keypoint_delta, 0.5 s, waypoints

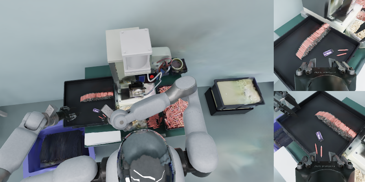R -211 1137 309, -39 86 32, 64 0 77, 39. L -381 1121 336, 42 79 44, 73 0 -68, 39. Camera 1288, -2 92 38, 100 2 0

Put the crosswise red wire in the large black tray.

done
